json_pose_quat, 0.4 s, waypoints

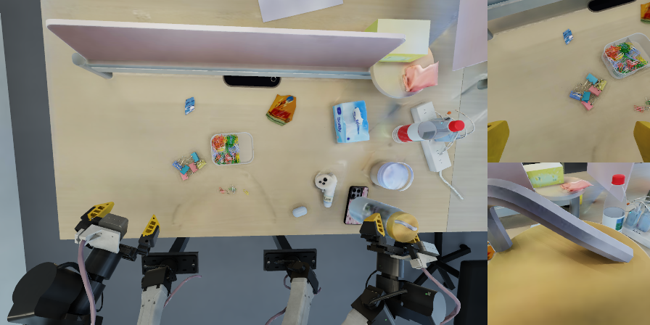R 246 -436 245, 90 -25 -36, -28 -96 -4, 84. L 292 234 282, 67 -22 -71, -32 -95 -2, 94. Camera 459 1 762, -10 -6 -99, 1 -100 6
{"right": {"position": [0.246, -0.436, 0.245], "rotation": [0.064, 0.813, -0.129, 0.564], "gripper": 0.084}, "left": {"position": [0.292, 0.234, 0.282], "rotation": [0.055, 0.913, -0.154, 0.375], "gripper": 0.094}}

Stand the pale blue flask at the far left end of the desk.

{"right": {"position": [0.284, -0.283, 0.252], "rotation": [-0.089, 0.802, 0.106, 0.581], "gripper": 0.068}, "left": {"position": [0.303, 0.182, 0.259], "rotation": [0.167, 0.817, -0.295, 0.467]}}
